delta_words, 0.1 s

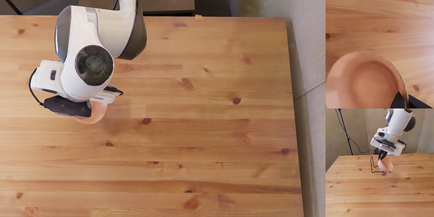R -266 796 227, -42 91 6, -90 -42 7, 5. Camera 954, 0 97 23, 100 1 0

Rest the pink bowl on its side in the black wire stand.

R left 13 up 22 away 41 tipaway 2 tipleft 13 close 5
